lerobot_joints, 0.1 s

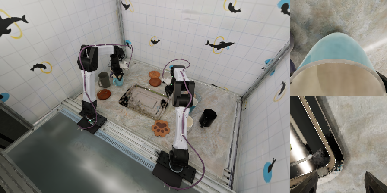R joints 25 142 127 -71 -6 -43, 447 -80 45, 4 12 -99, 93 -38 -1, 57. L joints 8 115 92 -68 0 40, 370 364 87, -1 0 -100, -51 -86 1, 82. Camera -249 -264 783, 58 34 -74, 51 -86 0
{"right_j1.pos": 25.2, "right_j2.pos": 141.8, "right_j3.pos": 126.8, "right_j4.pos": -70.6, "right_j5.pos": -5.7, "right_j6.pos": -43.1, "right_grip.pos": 59, "left_j1.pos": 7.6, "left_j2.pos": 114.6, "left_j3.pos": 91.9, "left_j4.pos": -68.3, "left_j5.pos": -0.3, "left_j6.pos": 39.8, "left_grip.pos": 85}

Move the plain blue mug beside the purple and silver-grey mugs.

{"right_j1.pos": 25.2, "right_j2.pos": 141.8, "right_j3.pos": 126.8, "right_j4.pos": -70.6, "right_j5.pos": -5.7, "right_j6.pos": -43.1, "right_grip.pos": 58, "left_j1.pos": 7.7, "left_j2.pos": 114.5, "left_j3.pos": 92.2, "left_j4.pos": -68.4, "left_j5.pos": -0.2, "left_j6.pos": 39.4, "left_grip.pos": 69}
